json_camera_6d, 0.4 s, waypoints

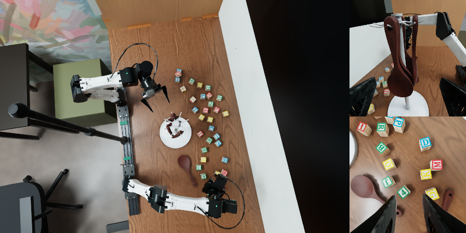R 211 350 1048, 17 -32 93, 88 47 0, 35. L -72 -54 939, 49 87 -7, -87 49 -1, 91. Camera 1261, 0 -18 -98
{"right": {"position": [0.211, 0.350, 1.048], "rotation": [0.434, -0.825, -0.362, 0.884, 0.467, -0.004], "gripper": 0.035}, "left": {"position": [-0.072, -0.054, 0.939], "rotation": [-0.021, -0.064, -0.998, -0.872, 0.489, -0.013], "gripper": 0.091}}

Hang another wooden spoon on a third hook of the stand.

{"right": {"position": [0.253, 0.482, 1.111], "rotation": [0.704, -0.709, -0.042, 0.688, 0.696, -0.206], "gripper": 0.036}, "left": {"position": [-0.073, -0.055, 0.940], "rotation": [-0.013, -0.068, -0.998, -0.871, 0.491, -0.022], "gripper": 0.092}}
